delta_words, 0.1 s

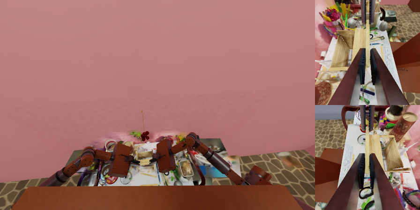R -29 703 267, -68 73 -6, -9 0 100, 7. L -120 708 259, 74 67 6, 8 0 -100, 7. Base. Camera 871, 0 66 75, 100 -1 0

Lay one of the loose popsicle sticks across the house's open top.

R left 1 away 10 tipaway 0 close 4 L left 1 down 1 away 10 close 5 B500500500
